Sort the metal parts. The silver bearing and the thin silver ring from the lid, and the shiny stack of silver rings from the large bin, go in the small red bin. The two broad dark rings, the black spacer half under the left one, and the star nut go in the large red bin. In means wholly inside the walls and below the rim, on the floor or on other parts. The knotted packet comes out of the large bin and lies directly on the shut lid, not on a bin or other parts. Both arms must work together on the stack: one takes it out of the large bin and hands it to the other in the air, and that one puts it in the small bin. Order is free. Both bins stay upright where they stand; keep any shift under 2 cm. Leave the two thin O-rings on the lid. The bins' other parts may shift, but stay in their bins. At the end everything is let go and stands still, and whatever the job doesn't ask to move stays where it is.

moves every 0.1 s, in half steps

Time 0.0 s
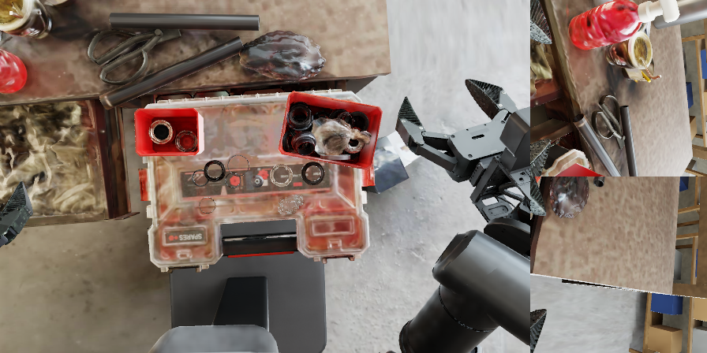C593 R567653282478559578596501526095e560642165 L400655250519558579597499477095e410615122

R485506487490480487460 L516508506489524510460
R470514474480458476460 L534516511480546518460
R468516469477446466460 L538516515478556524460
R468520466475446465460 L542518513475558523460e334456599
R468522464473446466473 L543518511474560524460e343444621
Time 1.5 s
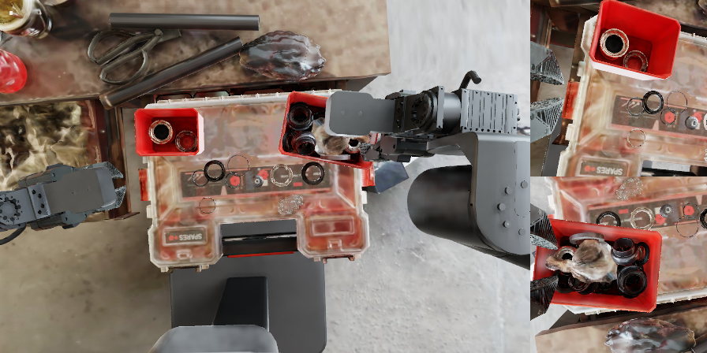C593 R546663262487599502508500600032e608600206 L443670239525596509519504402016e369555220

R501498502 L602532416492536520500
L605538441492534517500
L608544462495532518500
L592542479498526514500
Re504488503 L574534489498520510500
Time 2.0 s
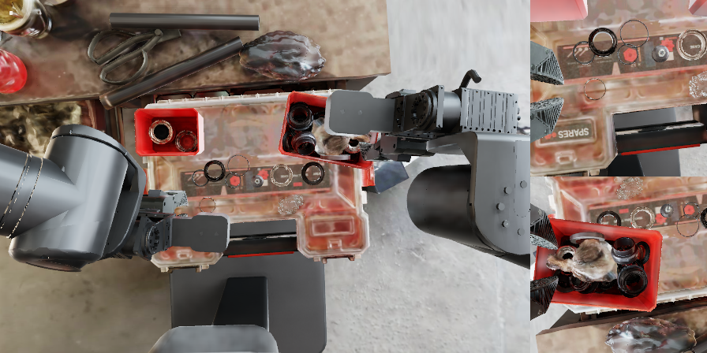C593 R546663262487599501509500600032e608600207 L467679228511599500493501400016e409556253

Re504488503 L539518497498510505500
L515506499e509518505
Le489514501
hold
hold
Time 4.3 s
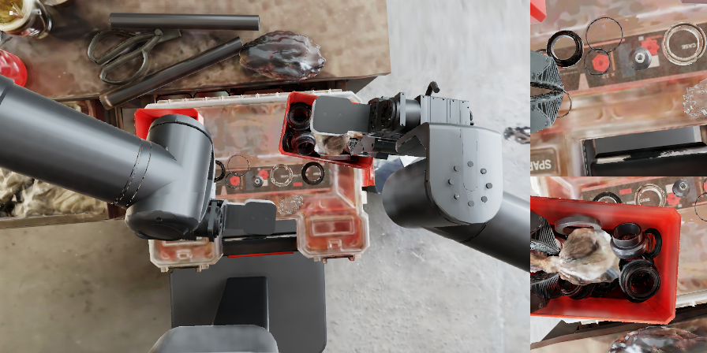C593 R545680263490600502512499599021e605606208 L475692234500600504491504401002e425574257

L497502493
L497502493
L497502493
L497502493
L497502493
L497502493
L497502495
L497502493
L497502493
L497502493
L497502493
L497502493
L497502493
R500474500 L495476494
R500448500 L492448493
R497410508 L471418505499500494498e424460490
R498386510 L449404509498498487498e376452477
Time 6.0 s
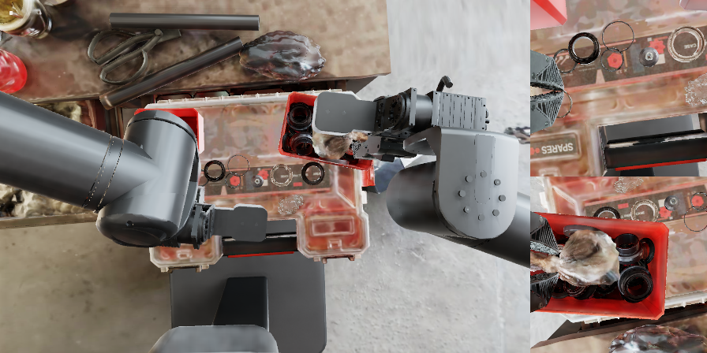C593 R545669261490599499512502599020e605603211 L470681232502600501491501400002e416568256

R456408523504486500490 L435400507498496486498
R417442535506474499490 L432400510500496487498
R387472533504466500490 L443420511501496488498
R383484538504462500490e431490601 L457438512502498490498
R379490533503460501490e426484597 L478466506
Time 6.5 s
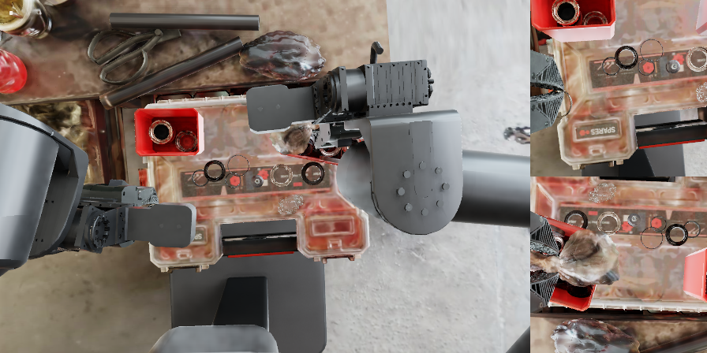C593 R522660266490599497487502599020e594601231 L456662233511599499494499400002e388558244

R382486536504462500490 L494486505
R383498533503464501490 L501496502
R385510528503464501490
R431556517503480501490e448510529
R473596508e478526500
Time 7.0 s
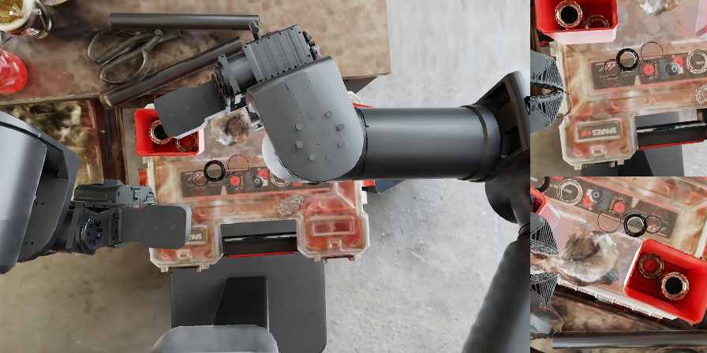C593 R498667272490599498462498592020e577602245 L456661233512599499494500400002e386557242

R503602501
R502594495
R503566496
R503544496
R501520502
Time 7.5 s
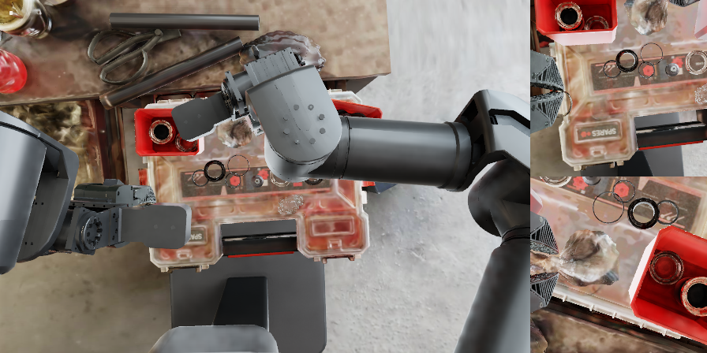C593 R498685272491600497462499592020e576609241 L456661233512599499494500400002e386557242

R501506502
hold
R500498504
R500498504
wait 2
R501498502500500500529
R501498502500500500529
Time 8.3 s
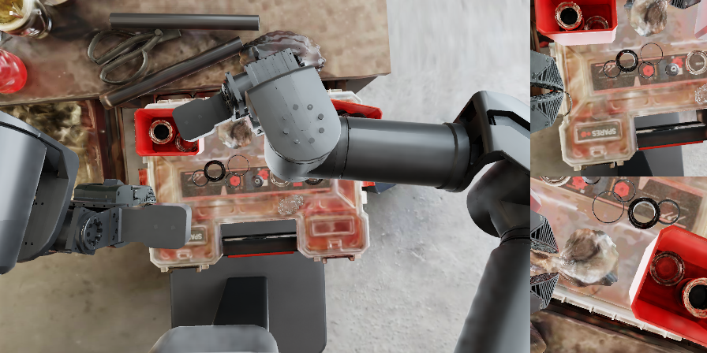C593 R498685272491600497462500592030e576609241 L456661233512599499494500400002e386557242

R501468502499502498526
R500438500497504499511
R509406500498512501500
R527390496497522499500
R571426491497526499500
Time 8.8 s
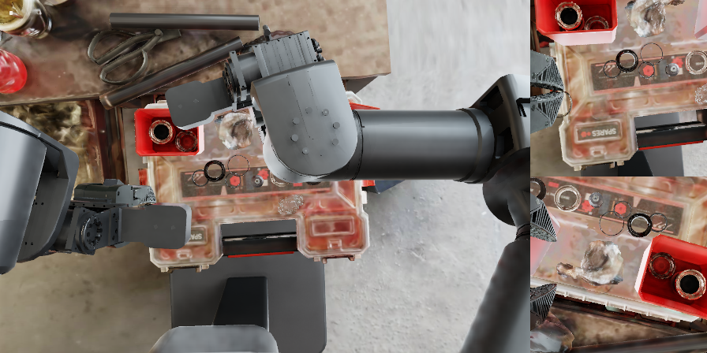C593 R503667271491599495473503596048e579602243 L456661233512599499494500400002e387557243

R605470483497526499500
R632502470494528496500 L508502523503498505498
R632510466492528497500 L516504543505496511498
R632512466492528497500 L528506578510492517498
R630512467492528497500e582470403 L535506596513490523498
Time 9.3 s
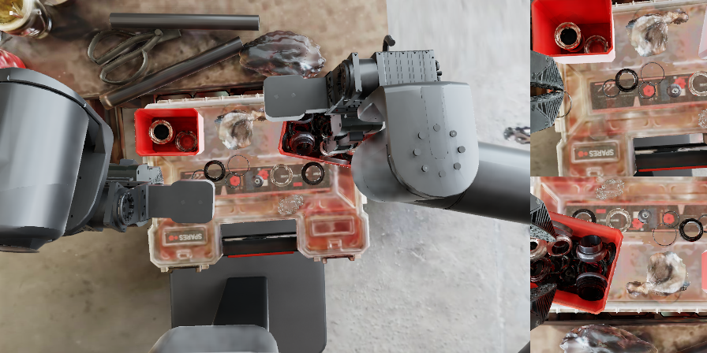C593 R533666265491599492496507600048e599598226 L460662243502600504498504400002e399555248

R608510471495524498500 L540508607514490524498
R589506478496520497500 L538508608514490524498
R547506482496510497500 L523534582508492516498
R518504491 L510558553504494509498
R500502496 L492578520500496504498
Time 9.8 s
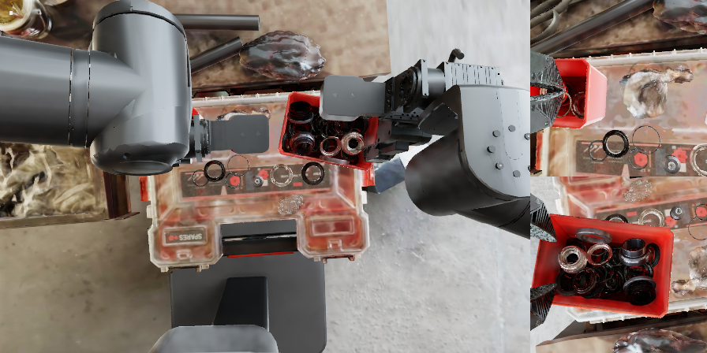C593 R547667262492599492508509599048e608593215 L466669264487598513502513401002e421556255

R500502496 L488584508
R500500496 L487572500
R500500496 L489558496
L495532498e493536503
L496512497e492524502
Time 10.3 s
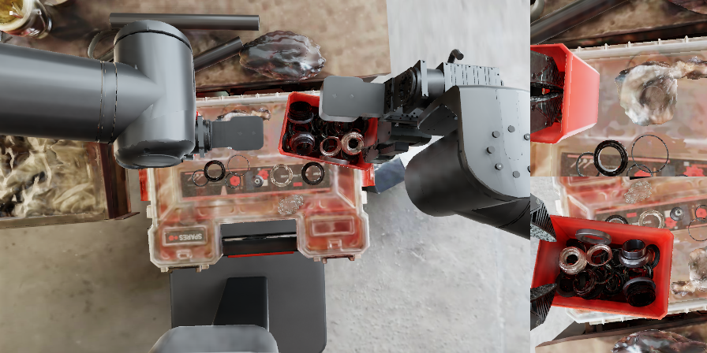C593 R547667262492599491507509599048e608593215 L464682265487598512502513401002e421566257

hold
hold
hold
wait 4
R500526496497510493500 L500500500500500500514
R499550489495520485500 L500500500500500500510
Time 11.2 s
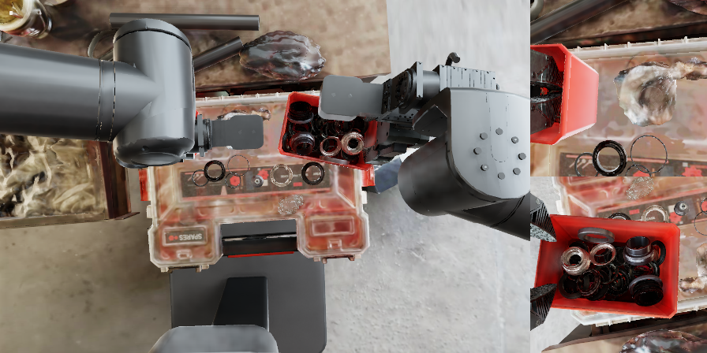C593 R549671261495599490514510598048e607595216 L464683265487598512503513401007e421566257

R490566487496514491500 L503478496500500500507
R488568493498506496500 L506456495
R496558491 L514426496
R496546491 L515408495
R498534496 L513406505507518492535
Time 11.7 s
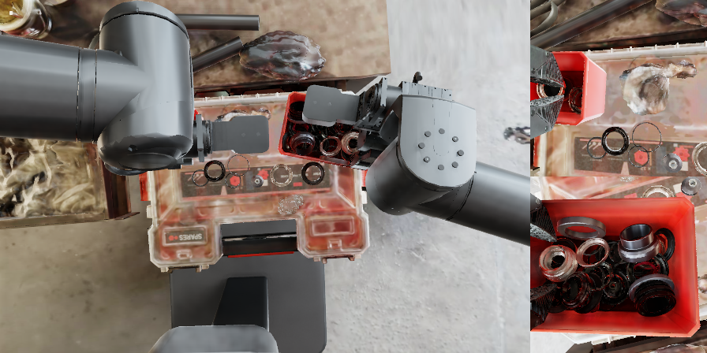C593 R547685259498599489519511598048e602603218 L466668263488599512501512401014e419558255

R496528497 L510414513513534485535
R497514499500500500460 L506430504512536483526
R498506501500498500460 L506440504512536483510e426456466
R498506496498498501460 L502466499506522490500e458464476
R498506496500500500460e496510497 L496486497503506496500
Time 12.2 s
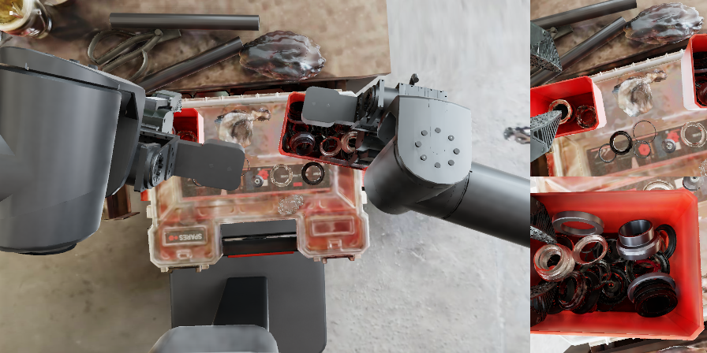C593 R547686259498599490519510598044e602604218 L468654265504598522479522405044e406549250

R498506496500500500460
R498506496
R498506496
R498506496
R498506496
R498506496
R498506496
R498506496
R498506496
R498506496
R498506496
R498506496
R498506496
R499484498
R499464503
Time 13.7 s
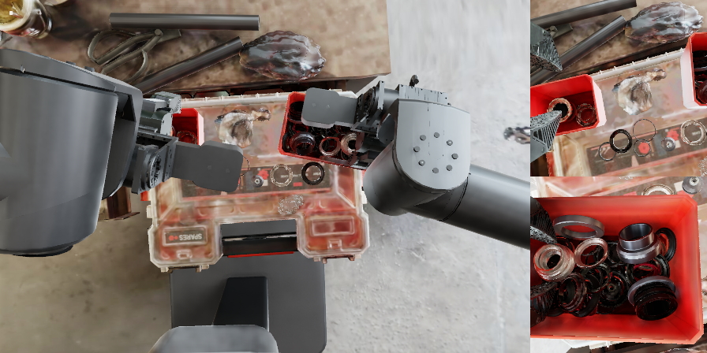C593 R547685258498599489519511598044e602604217 L467654265504598521479522405044e404549249

R499424512499498503490 L523492502506524490500
R499396521503498505490 L547482502515546480500e456488477
R473390531505488529490 L556476491517556476500e439484465
R445396533502478550490 L554476492519560475500
R422428526501480557490 L556478491518560474500
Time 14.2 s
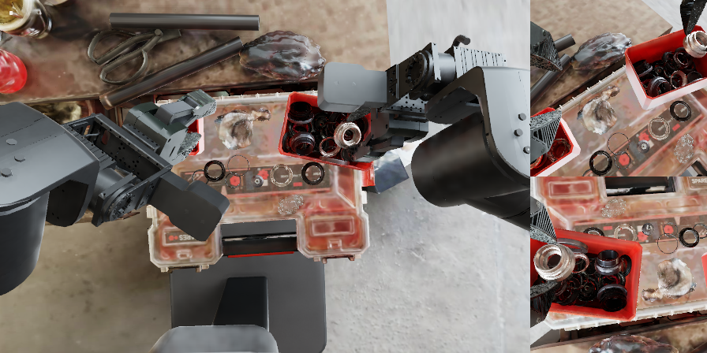C593 R537661262475596486503515599044e606597215 L483648266536589528446544428044e393548243

R401456520499480558490 L551480491517560474500
R386468512496478557490 L550482494517560476500
R385470515496478557490 L548482499517558476500
R404476512496482548490 L546484503516552477500
R426482511496488537490e461558507 L544484508516548477500
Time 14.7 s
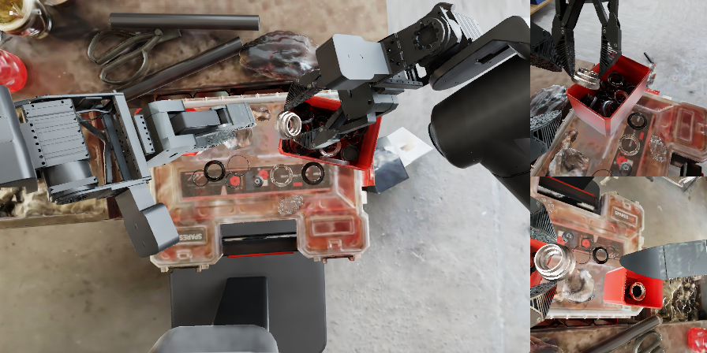C593 R512653265438574475476513596044e602607213 L498641264567573512431568474044e383549237

R459488506499494521490e475538503 L524494509509526487500
R484496503499500507490 L502504510
R499498503
R499498503
R499498503
R499498503
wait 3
L514514502
